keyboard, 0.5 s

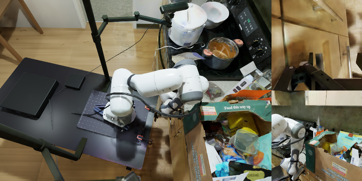R 337 1291 438, 40 85 -35, -88 46 11, 77. Camera 1513, 0 88 48, 100 0 0

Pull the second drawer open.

> f1 x1
